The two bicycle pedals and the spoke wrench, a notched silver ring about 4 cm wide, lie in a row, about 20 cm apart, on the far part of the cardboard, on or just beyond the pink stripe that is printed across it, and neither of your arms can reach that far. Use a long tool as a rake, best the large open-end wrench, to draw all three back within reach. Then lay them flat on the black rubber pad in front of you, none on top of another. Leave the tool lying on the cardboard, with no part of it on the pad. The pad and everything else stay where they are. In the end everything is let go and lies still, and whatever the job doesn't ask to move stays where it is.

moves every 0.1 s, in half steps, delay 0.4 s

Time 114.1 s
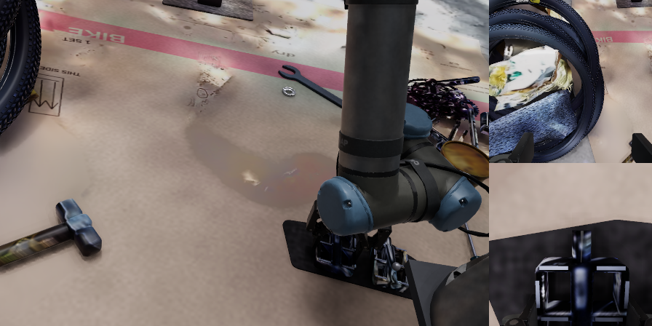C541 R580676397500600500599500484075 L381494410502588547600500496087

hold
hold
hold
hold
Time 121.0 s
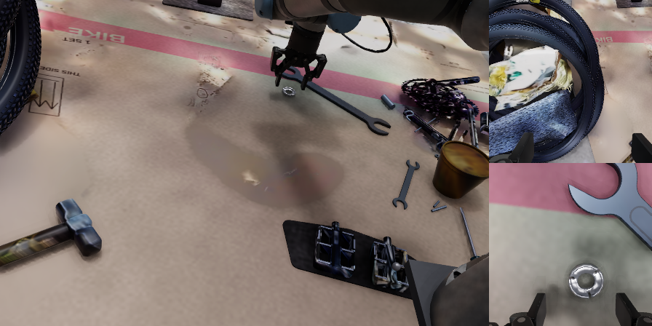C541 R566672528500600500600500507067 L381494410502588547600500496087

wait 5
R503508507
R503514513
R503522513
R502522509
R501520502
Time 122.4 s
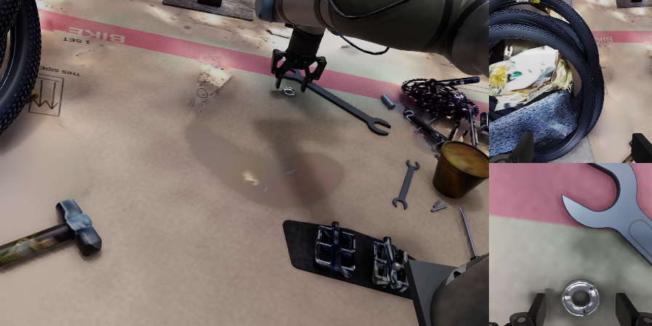C541 R567676531500600500600500508067 L381494410502588547600500496087

R500500498500500500460
R500500500500500500464
R500500500500500500464
R500500500500500500464
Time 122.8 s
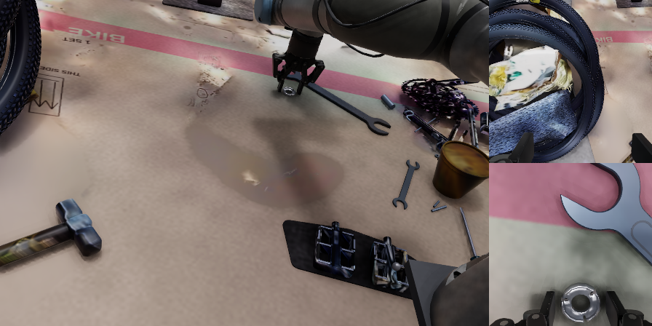C541 R567677531500600500600500508036 L381494410502588547600500496087

hold
hold
hold
hold
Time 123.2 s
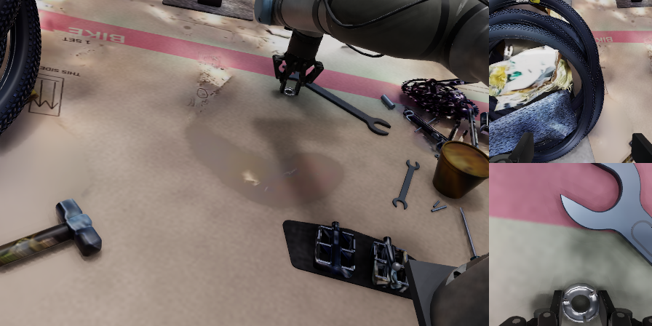C541 R567677531500600500600500508036 L381494410502588547600500496087

R500490500
R500480500
R500470500
R499462504
R500462502502498500490
R498464501502496500490
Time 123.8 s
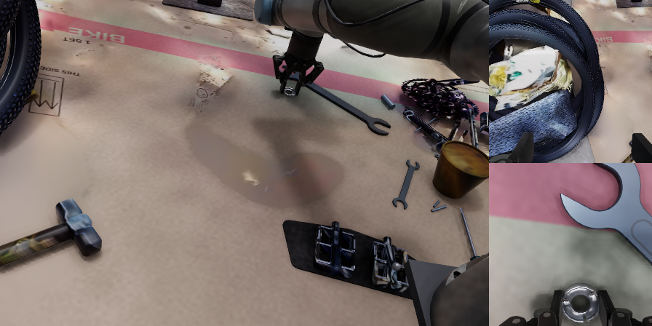C541 R567677530500600499600500508036 L381494410502588547600500496087

R499464498502494500490
R499464498502492500490
R499464494502490500490
R497466493502488500490
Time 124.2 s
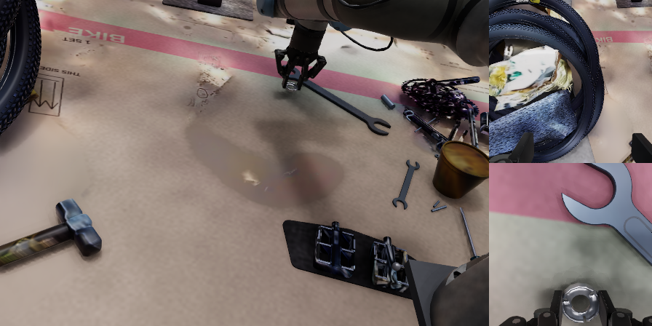C541 R567671529500600499600500509036 L381494410502588547600500496087

R498466491500488500490
R498466491500486500490
R498466491500486500490
R498468491502486500490
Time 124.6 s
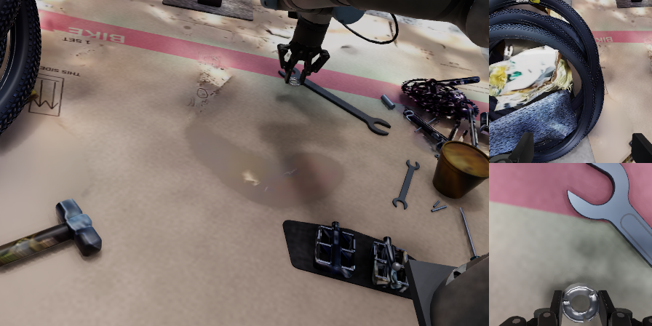C541 R568666527500600499599500515036 L381494410502588547600500496087

R497468493502488500490
R497470493502490500490
R497478497502494500490
R496488501
